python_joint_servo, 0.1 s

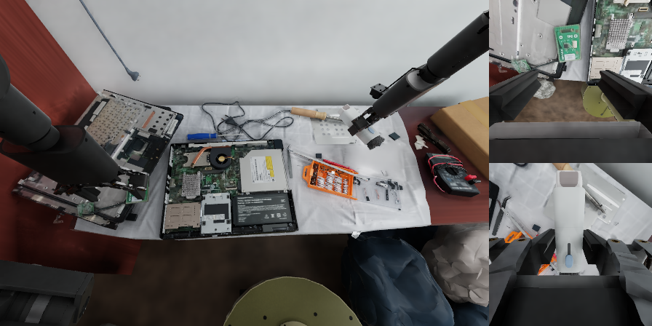R joints -30 96 69 -55 15 101 -5, 582 -162 109, 20 6 -98, 44 -90 4, 36. L joints -126 -79 112 -112 -34 140 -39, 404 423 131, -1 1 -100, 1 -100 -1, 78. Camera 240 184 555, 48 -5 -88, -6 -100 2
right.servo_j([-0.530, 1.667, 1.205, -0.953, 0.264, 1.755, -0.082])
right.gripper.move(0.036)
left.servo_j([-2.197, -1.371, 1.947, -1.960, -0.588, 2.439, -0.680])
left.gripper.move(0.078)

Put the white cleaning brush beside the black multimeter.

right.servo_j([-0.526, 1.676, 1.204, -0.945, 0.265, 1.751, -0.086])
right.gripper.move(0.020)
